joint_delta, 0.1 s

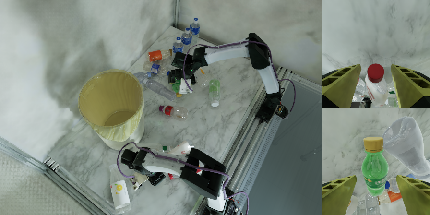R joints 25 124 97 -44 5 -107, 462 -137 60, 33 4 -94, 74 61 28, 82. L joints 11 106 66 -54 8 -62, 303 329 29, -6 -16 -99, 95 -31 0, 61. Camera 128 518 1029, 29 -42 -86, -83 -56 -1

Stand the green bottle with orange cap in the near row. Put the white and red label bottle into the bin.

R497524493538498497499 L499502498502501501499
